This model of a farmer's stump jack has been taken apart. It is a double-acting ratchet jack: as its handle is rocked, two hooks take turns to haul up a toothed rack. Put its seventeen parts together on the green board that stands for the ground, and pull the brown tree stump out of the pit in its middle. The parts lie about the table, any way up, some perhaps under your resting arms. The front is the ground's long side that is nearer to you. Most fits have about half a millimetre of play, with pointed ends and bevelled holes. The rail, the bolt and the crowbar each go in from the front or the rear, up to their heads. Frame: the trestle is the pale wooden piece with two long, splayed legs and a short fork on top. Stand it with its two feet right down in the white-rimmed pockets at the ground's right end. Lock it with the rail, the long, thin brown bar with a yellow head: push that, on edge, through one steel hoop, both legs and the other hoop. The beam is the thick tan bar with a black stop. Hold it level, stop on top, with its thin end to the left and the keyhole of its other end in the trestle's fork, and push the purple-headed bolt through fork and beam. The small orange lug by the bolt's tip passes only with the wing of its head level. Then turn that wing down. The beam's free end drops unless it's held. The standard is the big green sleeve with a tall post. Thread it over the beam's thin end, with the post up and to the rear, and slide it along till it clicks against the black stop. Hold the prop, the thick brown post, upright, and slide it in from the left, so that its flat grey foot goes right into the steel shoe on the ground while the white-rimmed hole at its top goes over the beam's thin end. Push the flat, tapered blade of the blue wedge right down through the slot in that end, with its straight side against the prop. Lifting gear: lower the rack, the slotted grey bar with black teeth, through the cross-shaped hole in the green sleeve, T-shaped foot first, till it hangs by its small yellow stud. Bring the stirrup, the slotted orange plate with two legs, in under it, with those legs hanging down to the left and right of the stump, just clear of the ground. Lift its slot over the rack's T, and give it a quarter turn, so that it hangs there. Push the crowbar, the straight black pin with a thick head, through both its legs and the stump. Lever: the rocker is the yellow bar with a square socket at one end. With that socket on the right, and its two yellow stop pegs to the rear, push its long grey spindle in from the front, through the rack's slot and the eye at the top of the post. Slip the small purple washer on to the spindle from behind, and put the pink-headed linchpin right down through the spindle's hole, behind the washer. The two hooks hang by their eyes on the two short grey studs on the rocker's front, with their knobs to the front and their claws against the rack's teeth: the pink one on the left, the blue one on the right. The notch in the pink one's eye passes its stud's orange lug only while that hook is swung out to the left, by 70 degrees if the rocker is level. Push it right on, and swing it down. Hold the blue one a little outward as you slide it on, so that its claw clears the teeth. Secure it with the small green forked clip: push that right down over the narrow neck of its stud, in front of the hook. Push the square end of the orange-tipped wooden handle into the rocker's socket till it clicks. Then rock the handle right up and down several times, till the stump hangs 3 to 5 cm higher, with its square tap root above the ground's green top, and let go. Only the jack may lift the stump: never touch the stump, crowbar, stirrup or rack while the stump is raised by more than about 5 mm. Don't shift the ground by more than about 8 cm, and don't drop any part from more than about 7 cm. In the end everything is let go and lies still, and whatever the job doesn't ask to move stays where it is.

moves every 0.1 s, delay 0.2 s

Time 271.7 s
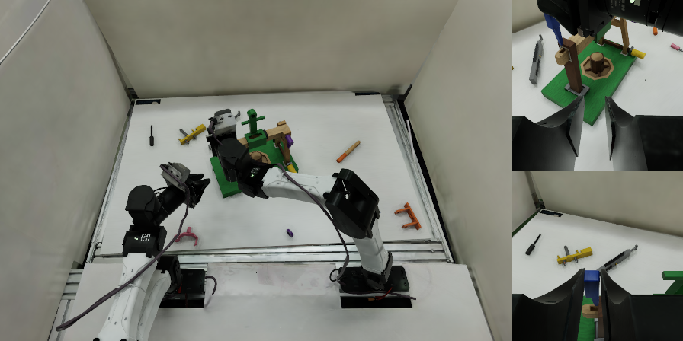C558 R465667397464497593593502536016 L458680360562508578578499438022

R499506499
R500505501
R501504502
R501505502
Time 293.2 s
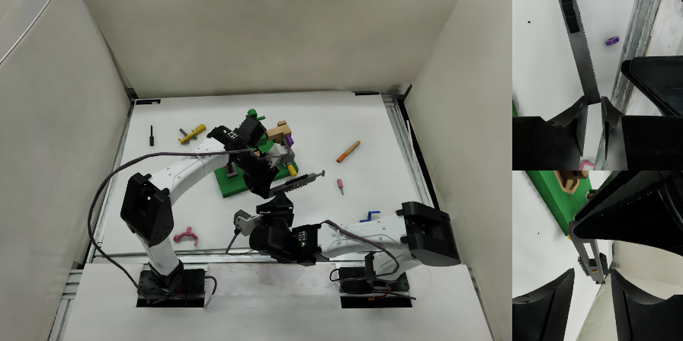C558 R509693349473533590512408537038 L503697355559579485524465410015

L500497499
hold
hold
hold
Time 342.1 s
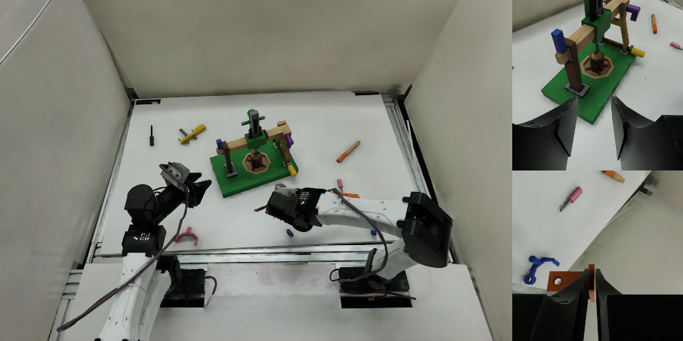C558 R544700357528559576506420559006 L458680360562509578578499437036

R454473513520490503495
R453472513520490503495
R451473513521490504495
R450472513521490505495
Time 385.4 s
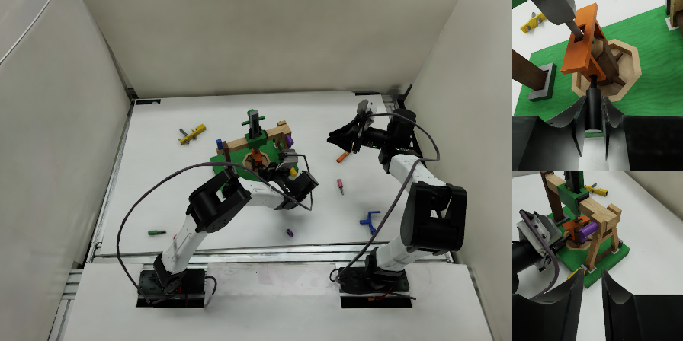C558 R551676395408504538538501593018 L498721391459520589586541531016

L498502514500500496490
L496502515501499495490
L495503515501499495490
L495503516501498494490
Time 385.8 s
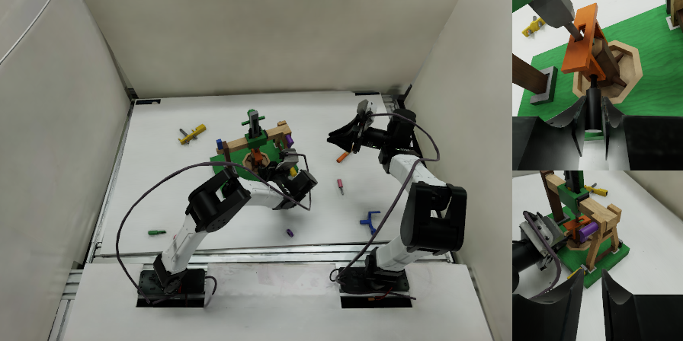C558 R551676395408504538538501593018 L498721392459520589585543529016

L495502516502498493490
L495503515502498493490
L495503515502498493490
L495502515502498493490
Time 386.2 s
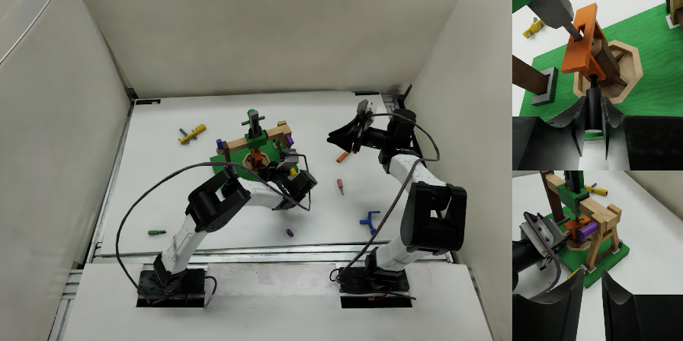C558 R551676395408504538538501593018 L498721392460519589585544529016

L495503515502498493490
L495503515502498493490
L495502515502497493490
L495503515502497493490
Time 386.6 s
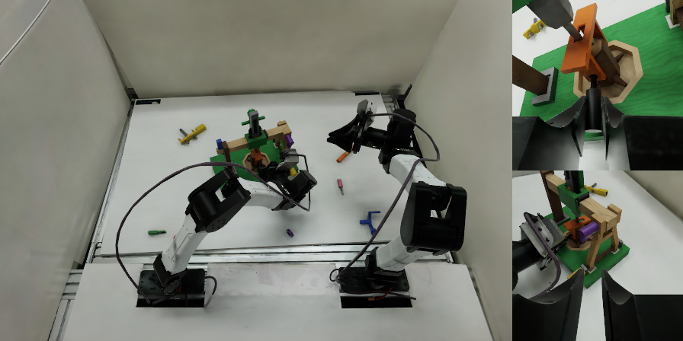C558 R551676395408504538538501593018 L498721392460519590585544529016

L495503515502497493490
L495502515502497493490
L495503515502497493490
L495503515502497493490
L495503515502497493490
L496503511501498494490
L497503507501498494490
L498504504501498495490
L498504502501498495490
L499504499500498497490
L499505498
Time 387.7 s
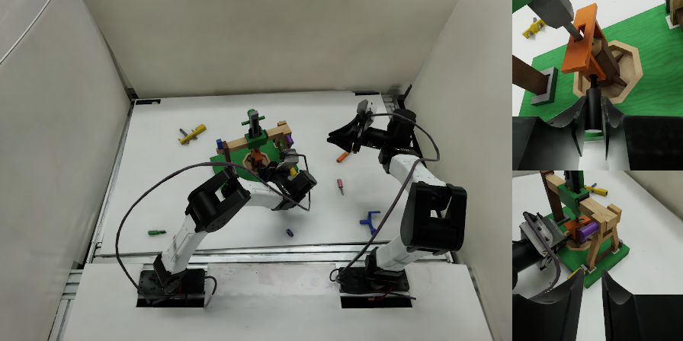C558 R551676395408504538538501593018 L498721392460519589586543529016

L502503499500498497490
L503503500501498497490
L503503500501498497490
L503503500
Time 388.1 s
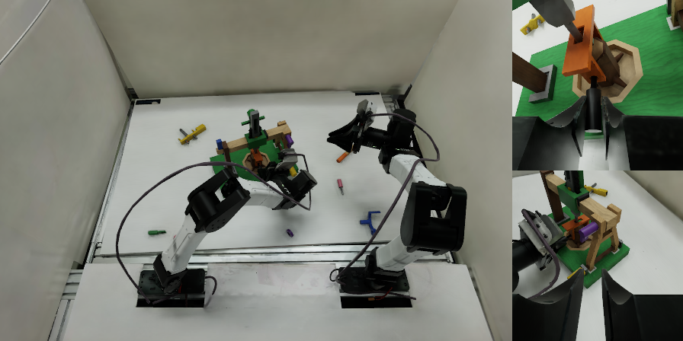C558 R551676395408504538538501593018 L498721392459521589587540531016

L502504500
L502504501
L502504501
L502504501
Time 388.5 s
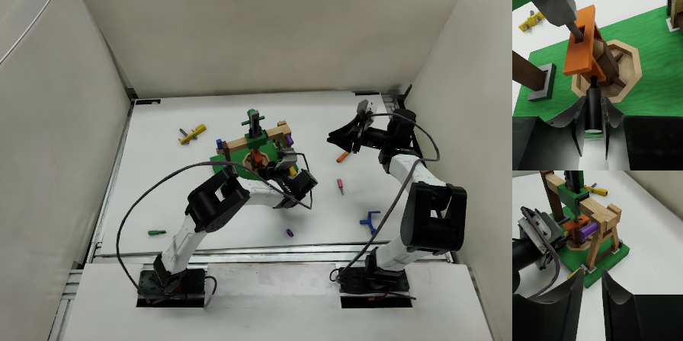C558 R551676395408504538538501593018 L498721392459521589587538531016

L502504501
L502504500
L501504500
L500504500
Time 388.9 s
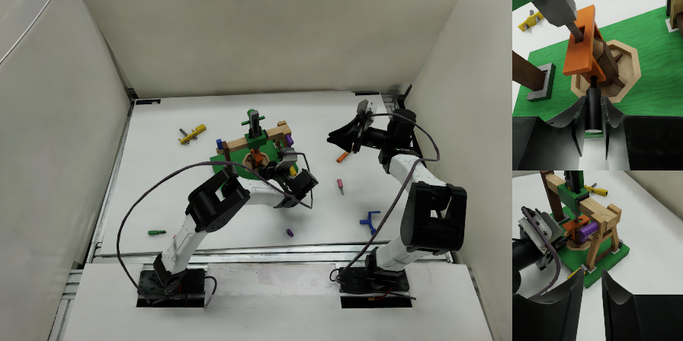C558 R551676395408504538538501593018 L498721392459521589587538532016

L500503499
L501503499
L501503499
L501502499
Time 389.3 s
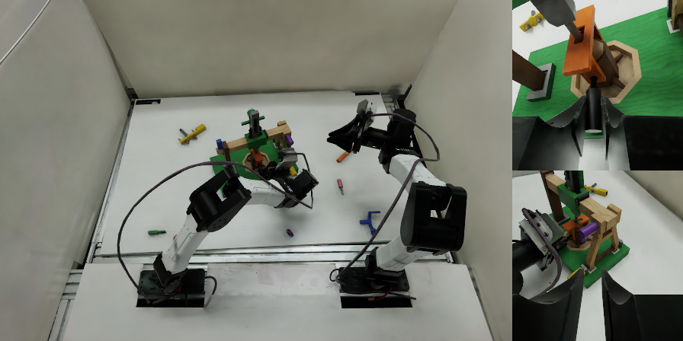C558 R551676395408504538538501593018 L498722392458520588587538533016

L501502500
L501502500
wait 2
L500501502
L499501504
L498501505
L497501505
L497502505
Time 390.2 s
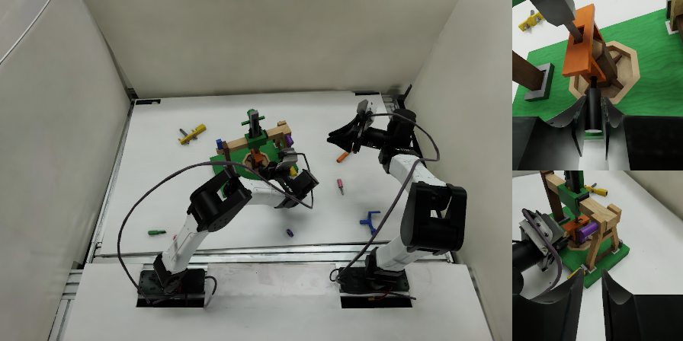C558 R551676395408504538538501593018 L499722392458520589587537533016

L497502504
L497502503
L497502503
L497502503
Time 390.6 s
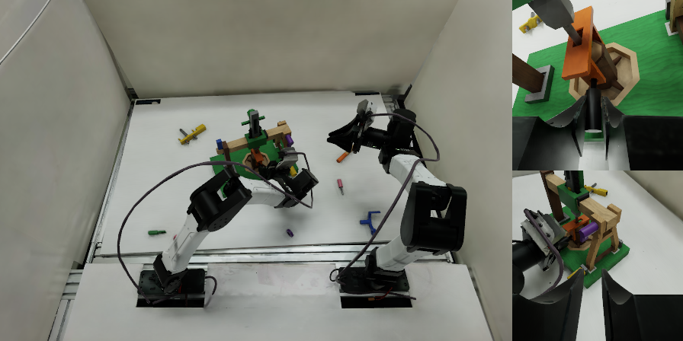C558 R551676395408504538538501593018 L498722393458519589586538533016

L497502502
L498501501
hold
hold
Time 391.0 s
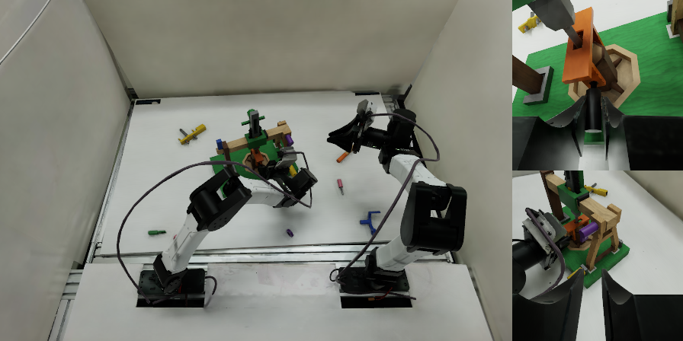C558 R551676395408504538538501593018 L498722394458519589587537534016

hold
L499500502
L498500505
L498499507
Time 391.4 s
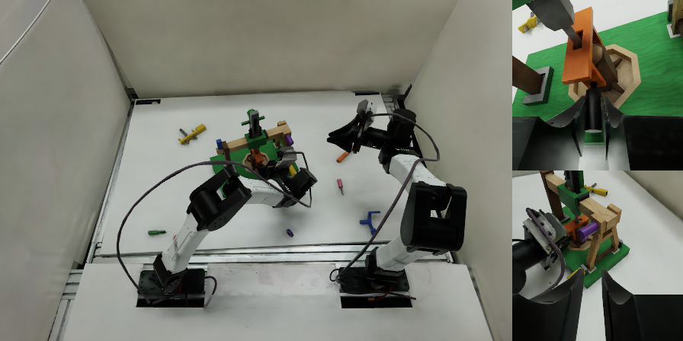C558 R551676395408504538538501593018 L498722394458519589587537533016

L496500508
L495500508500500500490
L497499505
L498499503
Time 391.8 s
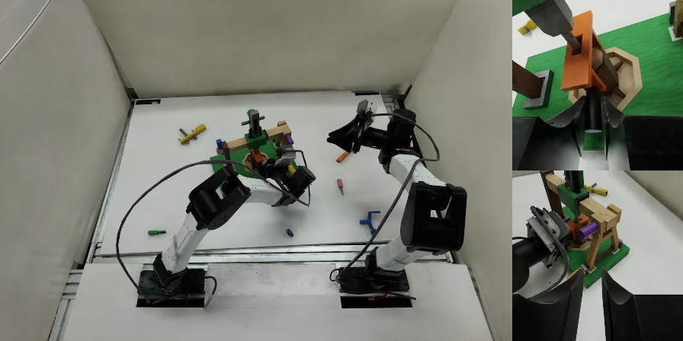C558 R551676395408504538538501593018 L497722396457519588586538533016

L498499502
L498499502
L498499502
L498499502
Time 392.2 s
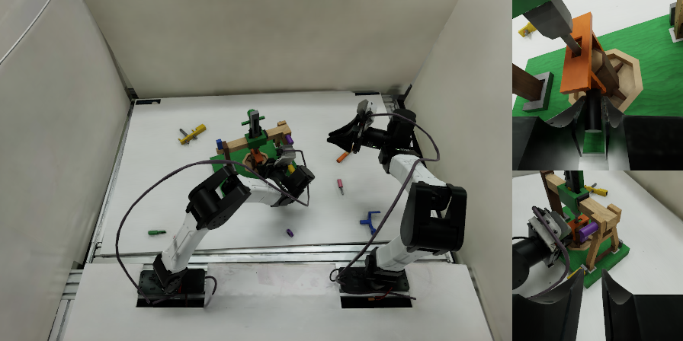C558 R551676395408504538538501593018 L497722396458519589586539533016

L498500502
L498499502
L498500502
L499500501
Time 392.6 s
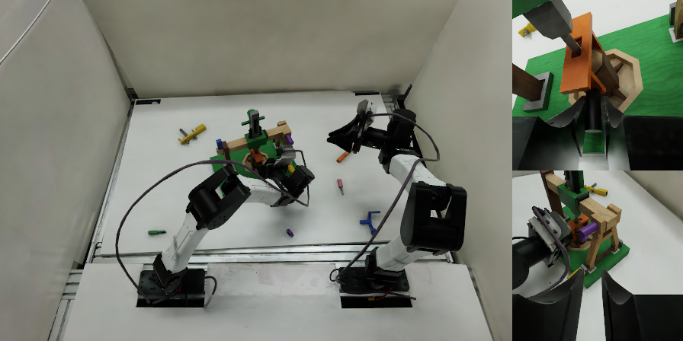C558 R551676395408504538538501593018 L497722396458519589586538533016

L499500501
L499499501
L499500501
L500500500500500500524
L501501499500500500524
L498502498499500501522
L499502493499500503500
L508497484500501503500
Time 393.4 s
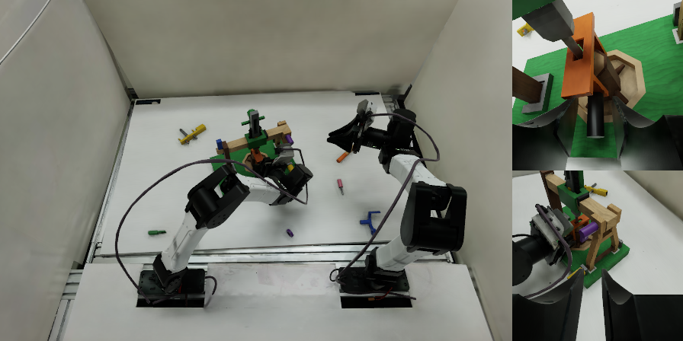C558 R551676395408504538538501593018 L494723398457520588586538533038

L513491479500501503500
L518485474500502502500
L522479473500502501500
L535475474500505498500
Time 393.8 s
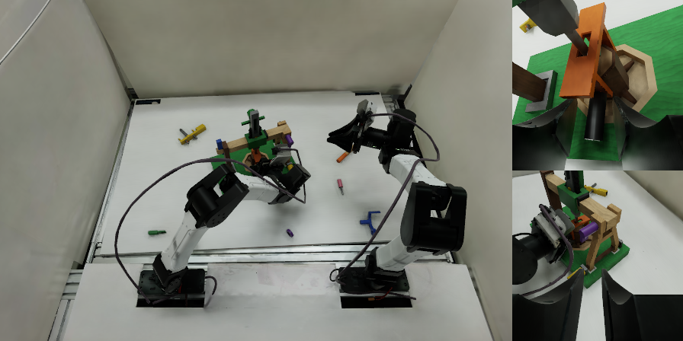C558 R551676395408504538538501593018 L493724396456523587585542532038

L544472476500507494500
L551473478499508492500
L550479484493511489500
L547484490489512488500
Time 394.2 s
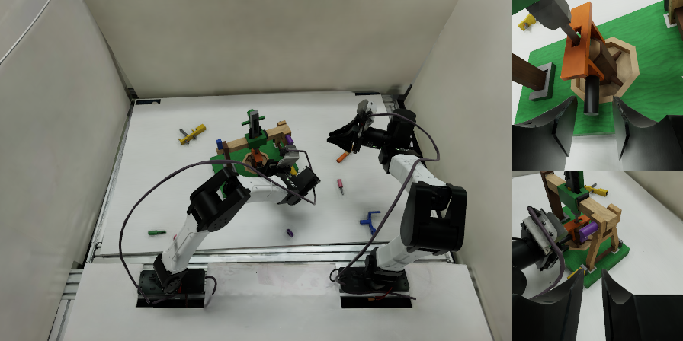C558 R551676395408504538538501593018 L502719391460527588588539528038

L542488495485515489500
L541484499483517489500
L540475502484519488500
L539467503486519487500
